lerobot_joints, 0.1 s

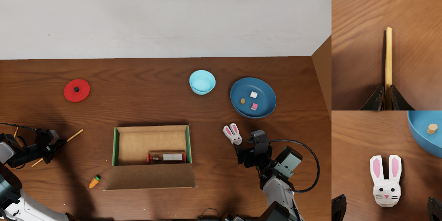R joints -39 82 28 2 -43 -40, 300 -353 76, 78 23 -58, 28 -96 0, 80. L joints 42 121 66 -40 53 94, 334 379 15, 50 -61 -61, -77 -64 1, 7. Camera 78 -32 896, 41 -2 -91, -2 -100 1
{"right_j1.pos": -39.2, "right_j2.pos": 81.6, "right_j3.pos": 28.0, "right_j4.pos": 1.6, "right_j5.pos": -42.7, "right_j6.pos": -40.3, "right_grip.pos": 87, "left_j1.pos": 41.9, "left_j2.pos": 121.5, "left_j3.pos": 66.3, "left_j4.pos": -39.6, "left_j5.pos": 53.3, "left_j6.pos": 93.9, "left_grip.pos": 7}

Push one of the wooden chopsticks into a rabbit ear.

{"right_j1.pos": -38.0, "right_j2.pos": 84.9, "right_j3.pos": 27.2, "right_j4.pos": 6.4, "right_j5.pos": -42.1, "right_j6.pos": -39.3, "right_grip.pos": 88, "left_j1.pos": 41.9, "left_j2.pos": 121.5, "left_j3.pos": 66.3, "left_j4.pos": -39.6, "left_j5.pos": 53.3, "left_j6.pos": 93.9, "left_grip.pos": 0}
